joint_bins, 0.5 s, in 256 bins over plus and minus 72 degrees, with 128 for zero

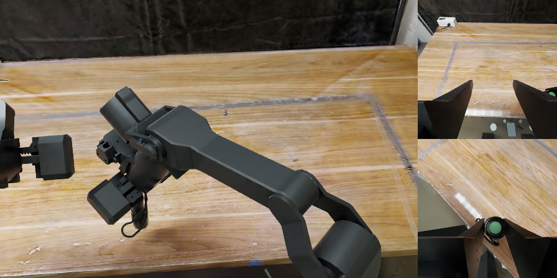R joints 44 115 106 -52 -1 -1, 361 98 169, 35 35 -87, 71 -71 0, 23. L joints 1 69 73 -44 0 -1, 349 255 282, 76 1 -65, 2 -100 0, 59. Camera -122 0 768, 70 -6 -71, -8 -100 0

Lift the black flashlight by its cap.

108 99 88 160 118 139 0 128 128 128 128 128 128 176
